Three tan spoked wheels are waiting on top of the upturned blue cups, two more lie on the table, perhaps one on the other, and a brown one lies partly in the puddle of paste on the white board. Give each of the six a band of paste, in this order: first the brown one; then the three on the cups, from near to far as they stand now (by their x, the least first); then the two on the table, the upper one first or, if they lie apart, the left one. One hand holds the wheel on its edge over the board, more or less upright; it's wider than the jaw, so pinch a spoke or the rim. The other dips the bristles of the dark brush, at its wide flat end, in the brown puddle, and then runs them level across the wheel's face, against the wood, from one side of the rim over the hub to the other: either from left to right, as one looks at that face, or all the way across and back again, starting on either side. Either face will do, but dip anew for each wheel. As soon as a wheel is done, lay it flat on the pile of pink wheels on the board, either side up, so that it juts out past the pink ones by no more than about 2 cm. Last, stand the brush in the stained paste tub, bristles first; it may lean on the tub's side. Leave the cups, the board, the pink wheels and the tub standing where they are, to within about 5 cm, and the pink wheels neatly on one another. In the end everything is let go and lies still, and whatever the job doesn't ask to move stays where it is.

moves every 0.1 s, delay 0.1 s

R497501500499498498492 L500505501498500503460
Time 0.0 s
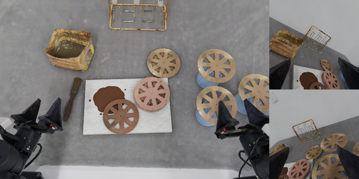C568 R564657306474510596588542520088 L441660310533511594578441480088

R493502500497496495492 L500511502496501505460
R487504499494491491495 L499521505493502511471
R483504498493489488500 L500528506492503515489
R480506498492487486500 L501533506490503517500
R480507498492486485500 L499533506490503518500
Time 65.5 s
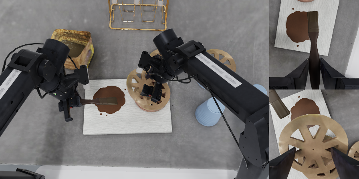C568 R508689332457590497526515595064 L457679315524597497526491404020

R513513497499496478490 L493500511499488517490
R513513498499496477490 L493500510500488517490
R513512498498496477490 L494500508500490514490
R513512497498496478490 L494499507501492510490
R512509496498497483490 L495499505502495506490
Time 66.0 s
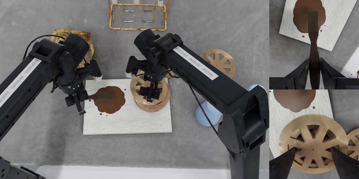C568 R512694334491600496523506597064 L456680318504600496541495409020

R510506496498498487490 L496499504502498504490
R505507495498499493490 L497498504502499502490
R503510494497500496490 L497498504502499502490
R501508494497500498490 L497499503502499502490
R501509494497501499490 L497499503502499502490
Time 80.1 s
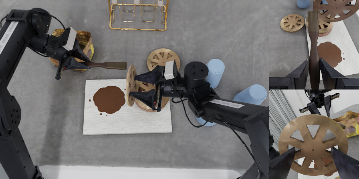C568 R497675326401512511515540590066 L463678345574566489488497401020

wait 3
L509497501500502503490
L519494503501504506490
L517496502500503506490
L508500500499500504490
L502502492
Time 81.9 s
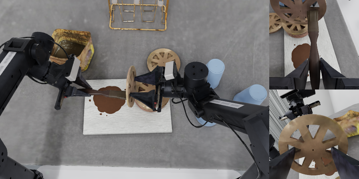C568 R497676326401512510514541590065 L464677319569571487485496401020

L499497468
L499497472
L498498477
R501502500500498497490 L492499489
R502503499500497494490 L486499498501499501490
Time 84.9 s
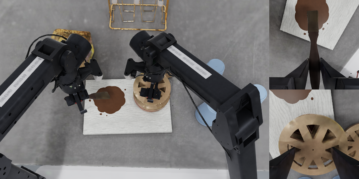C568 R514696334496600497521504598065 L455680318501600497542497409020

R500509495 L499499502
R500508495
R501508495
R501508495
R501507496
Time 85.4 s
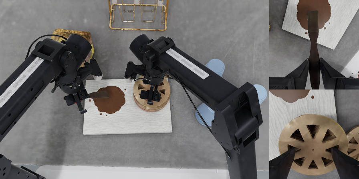C568 R514699333496600497521504598065 L454680319500600498543498410020

R501505496
R501504495497501499490
R502503495497500499490
R502503495497501499490
R501502495497500500490
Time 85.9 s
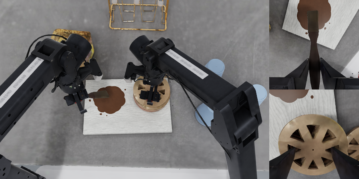C568 R514700334496600497521503598065 L454680319500600498543498410020

R501502495497500500490
R500502495
R500501496
R500501498
hold
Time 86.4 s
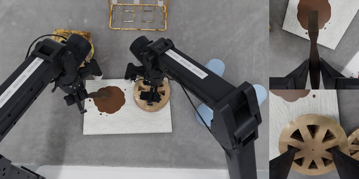C568 R514700333496600495521505598065 L454680319500600498543498410020

hold
hold
hold
R500500500500500500518
R500500500500500500518
R500500500500500500512
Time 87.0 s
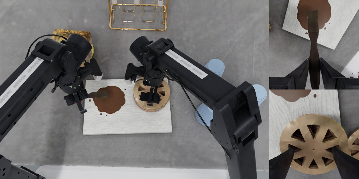C568 R514700332496600495521506598080 L454680319500600498543498410020

hold
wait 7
R500489500
R500479500
R501481503501503500500
R503489506501506500500
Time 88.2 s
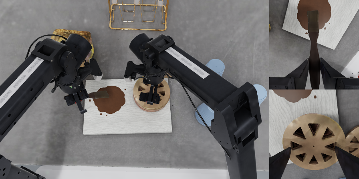C568 R514697333496600494521506597081 L454680319500600498543498410020

R505493513501513500500
R507495520502519501500
R509498523502523501500
R509499524503524501500
R508499524503524500500
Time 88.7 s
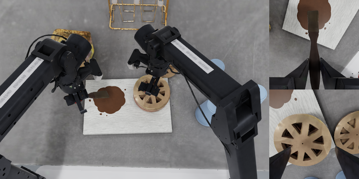C568 R517695340494600497547505588081 L454680319500600498543498410020

R508499525503524500500
R509499525503524500500
R510499525503524500500
R510499525503524500500
R510500524503524500500
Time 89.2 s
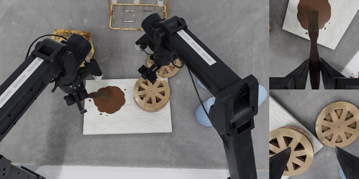C568 R521695350494600503575503566081 L454680319500600498543498410020

R510504523503524500500 L501503499498499502490
R509508522503524500500 L503506499497497504490
R508511522503524500500 L506511499496495507490
R508511521503523500500 L507513498495494509490
R506507515503516500500 L505510498496495507490
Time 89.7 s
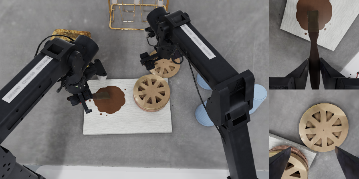C568 R525699358495600507594502535081 L457683319493600495546498411020

R505506513503513500500 L501508499498496504490
R504506513503511499500 L500507499499498502490
R505507512503511499500 L500509500498499502490
R506506511503510499500 L501509499
R504503510503508499500 L500506499499499502490
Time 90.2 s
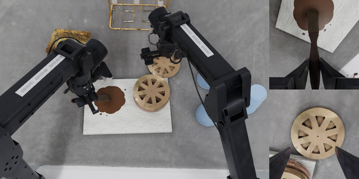C568 R526702362496599509598502519081 L458686318489599492550498413020

R504505508502506499500 L500505500
R504506507502505499500 L499506500
R504506508503505499500 L499506499
R504505507502505499500 L499505499
R504503506502503498500 L499503500
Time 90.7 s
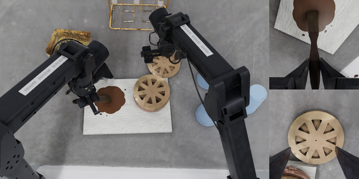C568 R526705363496599510599502513081 L458688318489599492550499413020

R504501505 L499502500
R503499505 L499502499
R503499505 L499502499
R503499505 L499502499
R502499503 L499502500
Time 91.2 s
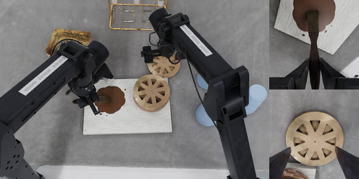C568 R527705363498599511599501512081 L458688318489599492550499413020

R501500502 L499502500
hold
hold
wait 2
R501503502 L500494499
R502505504 L500488499
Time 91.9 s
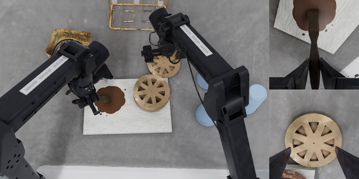C568 R527706364498599512599500511081 L457688318488599492550499413020

R502508503 L501485500
R500509501 L501485500
R499509499 L500487499
R500506499 L500491499
R499506499 L501494499
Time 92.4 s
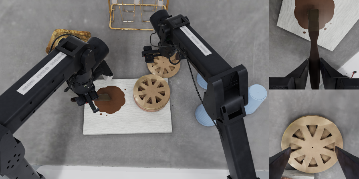C568 R528709365498599512599500510081 L457684318487599491550499413020

R499507499 L501496500
R500507498 L501496500
R500507498 L501496500
R500507498 L501496500
R500505499 L501497500
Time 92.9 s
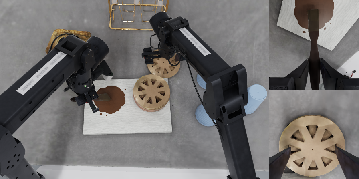C568 R528711365498599512599500510081 L458683318488599491550498413020

R500503499 L501498500
R500503498 L500498500
R500503499
R499503499
R499502499
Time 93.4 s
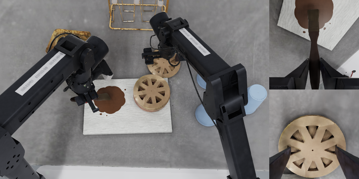C568 R528711365498599513599500511081 L458683318488599491550499413020

R500502499
R500502499
R500502499
R499500497499500500495
R499497496499500500495
R500499497
R501500497
R502502497
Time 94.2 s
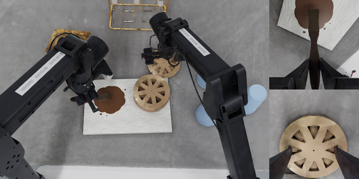C568 R527711365497599513599501511077 L458683318488599492550499413020

R502504497
R501503497
R501503497
R502503497
R502503497
R501503497
R501503497
R502503497
R502503497
R502497497
R501491497
R501492496
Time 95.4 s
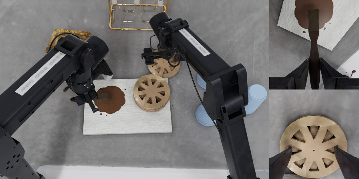C568 R527711364498599512599501511077 L458683318488599492550499413020

R501493498
R500494500
R500494501
R500494501
R500494501
R500495501
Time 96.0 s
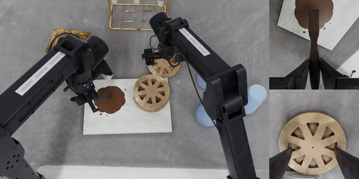C568 R528711364498599511599500511077 L458683318488599492550499413020

R500496501
R500497501
R500497500
R499498500
hold
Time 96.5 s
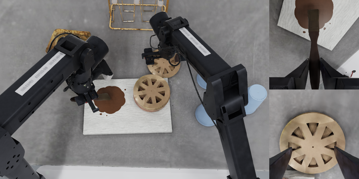C568 R528710364498599511599500511077 L458683318488599492550499413020

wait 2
R500502500
R500505501
R499506501
R500507501
R500508500
R500509499
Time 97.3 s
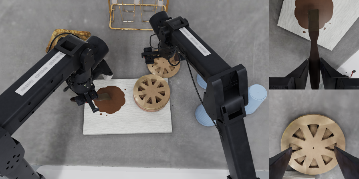C568 R527710365498599512599501511077 L458683318488599492550499413020

R501508499
R501506499
R500505499
R500505499
R500505499
R500504499
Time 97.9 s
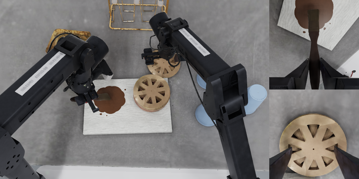C568 R527712364498599512599501511077 L458683318488599492550499413020

R500502500
hold
hold
hold
hold
R500500500500500500475
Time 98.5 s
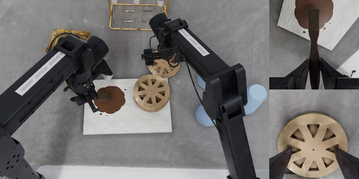C568 R527712364498599511599501511077 L458683318488599492550499413020

R500500500500500500475
R501500500500500500486
R501500500500500500487
R500500499500500500487
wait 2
R500490500
R500479500
R500467500
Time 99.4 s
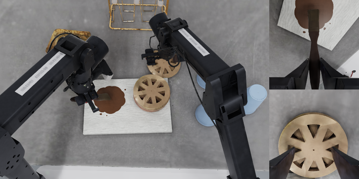C568 R527709364498599511599500511066 L458683318488599492550499413020

R500461499
R501459498
R501468496500499501490
R500479494500499501490
R495482491503495506490
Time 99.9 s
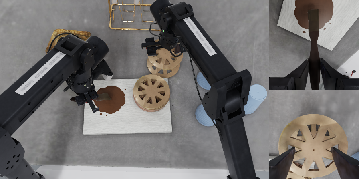C568 R527696365498599512599501511066 L458683318488599492550499413020

R490478489507493511490
R485479488510490516490
R482485488512489518490
R481488488513488518490
R481486489514488519490
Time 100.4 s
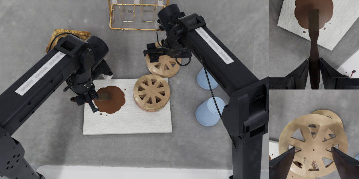C568 R523690356476595521595518524066 L458683318488599492550499413020

R481484488514488519490 L500500503501502497490
R480484488513487519490 L501499506501504494490
R481484488513487519490 L501499512502508489490
R482483487514488519490 L502499516503511485490
R482482487514488519490 L502498519504513482490
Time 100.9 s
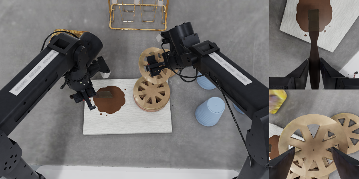C568 R516688348448580530582537544066 L458682322500600494544495410020

R482481487514488520490 L503498519504514481490
R482481486514488520490 L504498519505514481490
R483481486514488519490 L505498518505514480490
R482480486515487519490 L505497518505515480490
R483480485515487519490 L505498519504515480490
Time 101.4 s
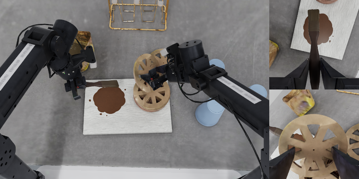C568 R509685340424557531561547563066 L458681331529596497524490404020

R483479484515488520490 L505498519505515480490
R484479483514488520490 L505497519505514480490
R484478483514488519490 L505496519505514480490
R485479483513488518490 L505497516504513481490
R489484488510491513490 L504498509502510487490
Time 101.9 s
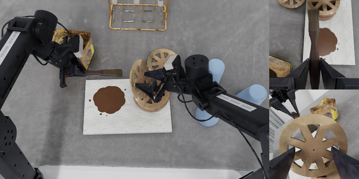C568 R503681332408529525536547580066 L459680341556583495503493400020

R491486490508493511490 L506498506502508489490
R492488490508494510490 L507497505502507490490
R493489490507494509490 L507498505501506490490
R494489491507494508490 L505499505500505492490
R496490494505495506490 L505500503500504494490
